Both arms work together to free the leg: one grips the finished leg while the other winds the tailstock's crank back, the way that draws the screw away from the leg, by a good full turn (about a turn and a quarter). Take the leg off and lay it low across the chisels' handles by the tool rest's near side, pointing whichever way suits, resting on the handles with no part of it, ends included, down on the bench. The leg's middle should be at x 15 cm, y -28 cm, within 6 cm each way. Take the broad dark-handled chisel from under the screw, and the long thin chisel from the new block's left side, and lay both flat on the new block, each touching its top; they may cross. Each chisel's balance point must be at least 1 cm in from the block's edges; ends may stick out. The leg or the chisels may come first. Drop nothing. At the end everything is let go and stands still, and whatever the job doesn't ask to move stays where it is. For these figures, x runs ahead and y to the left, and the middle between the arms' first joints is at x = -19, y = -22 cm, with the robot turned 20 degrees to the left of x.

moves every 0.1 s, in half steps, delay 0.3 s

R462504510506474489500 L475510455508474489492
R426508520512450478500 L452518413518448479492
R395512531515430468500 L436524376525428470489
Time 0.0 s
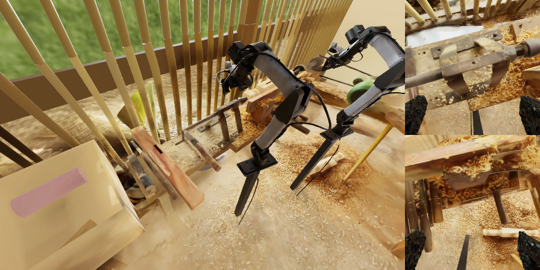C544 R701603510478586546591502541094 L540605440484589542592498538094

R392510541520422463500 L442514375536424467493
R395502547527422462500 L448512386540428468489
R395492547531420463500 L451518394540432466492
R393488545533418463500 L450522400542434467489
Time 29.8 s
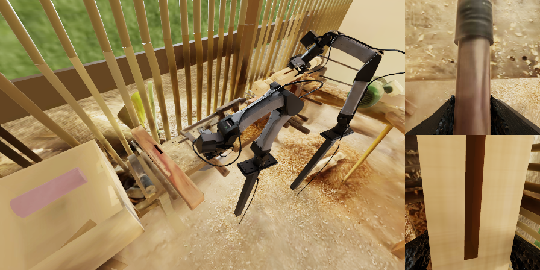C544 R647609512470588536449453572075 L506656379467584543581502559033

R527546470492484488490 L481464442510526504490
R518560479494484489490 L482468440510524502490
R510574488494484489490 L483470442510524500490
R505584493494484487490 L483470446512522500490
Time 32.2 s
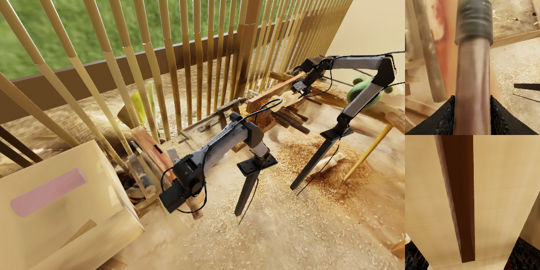C544 R659643500478594525448467578073 L484654339477583551591500541033

R506556489493480481490
R506556489493480481490
R508550489493480481490
R503532494496486487490
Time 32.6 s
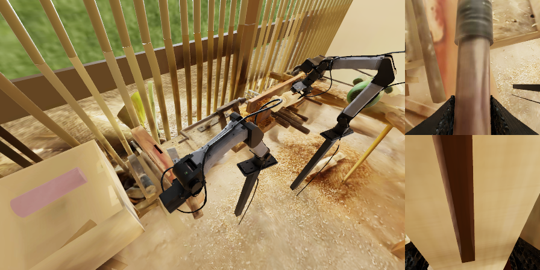C544 R659644500478594525448467578073 L484654339477582552591500541033

R498504502501492496490
R493490503
R491490505
R491490505501502506490
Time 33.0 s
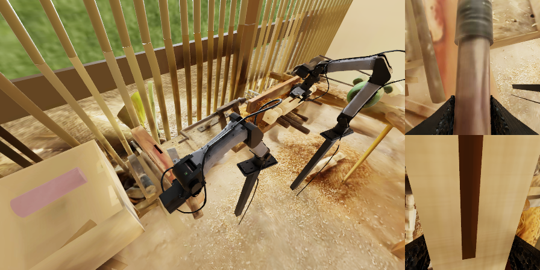C544 R661652498486597520438476575072 L484654339477582552591499541033

R491490505501502506490
R491490505501502506490
R491490505501502506490
R493490505
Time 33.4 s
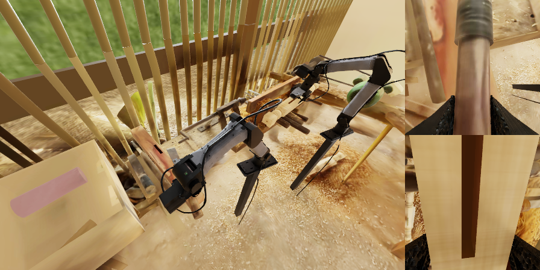C544 R661652498487597520437476573072 L484654339477582552591499541033

R493490505
R493490505
R491502503490500500490 L500506498
R492512501480500497490 L500514498
R494524501473498493490 L500520498
R500538498469500491490 L500528500
R507536493475502492490 L500534500
R510532491483502493490 L502538502
R512528490489502494490 L502538500
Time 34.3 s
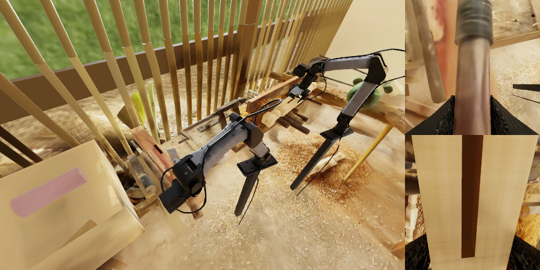C544 R659653499487598513435481574072 L484655339477582552591500541033

R514530490489502494490 L502538500
R514530490489502494490 L502532500
R514530490489502494490 L502526500
R514528490491502494521 L502524500500500500519
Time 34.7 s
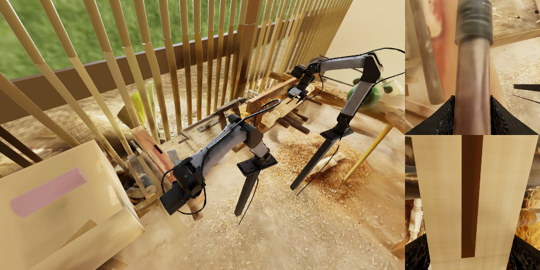C544 R658655499488599509435485574072 L484658339477582552591500541033

R516528489491504494521 L502524500500500500519
R516526489491502494518 L502522500500500500517
R526528480488500488500 L504516501
R529530474489498484500 L502510498
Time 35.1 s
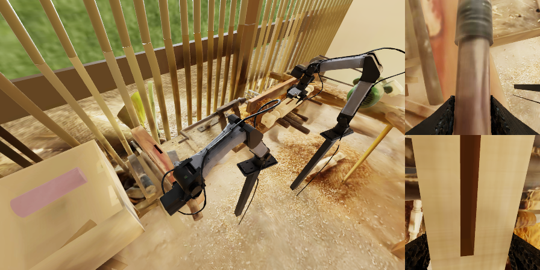C544 R657655500486599509435484575082 L484659339477582552591500541042

R529528474489498484500 L502506498
R528528476489498484500
R524506480490498486500 L509474495495498503500
R523482482492498488500 L514448490492496509500
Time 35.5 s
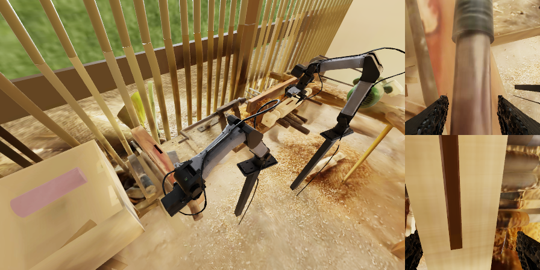C544 R657655501483598509437482575091 L484661339476582552591500541052

R521458483495498491500 L516426487489494514500
R516438490 L515404484485494520500
R516422490506500501500 L481410495487490516500
R521414485512500504500 L447430511490486511500
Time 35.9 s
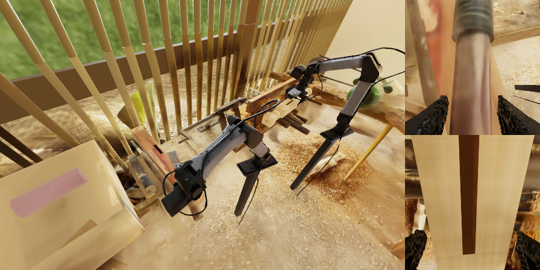C544 R659657499488599505436488576091 L484661339476582552591501542052

R523420484513500504500 L440454516495486505500
R521416483519502507500 L425468522497484504500
R521418481523502510500 L416482518500482500500
R524416480525504510500 L404492514500480498500
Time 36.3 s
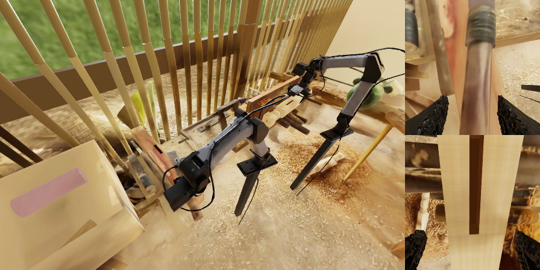C544 R660650497487599505436488576091 L482652338469583546588507546052

R519432481519502507500 L423498511500482498500
R522436475519504505500 L428502518501482496484
R527434474521504506500 L425502522499480496484
R527426474523506508500 L418504519497480495492
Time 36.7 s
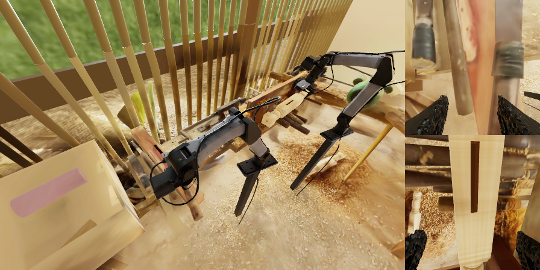C544 R662639495480597514438477575091 L470651342467583545586506551052

R524440480519504507500 L422516529496482489500
R518464489512504502500 L434522531494484485500
R511482498508504499500 L449522528495484483500
R506486499506502499500 L471512513494488487500
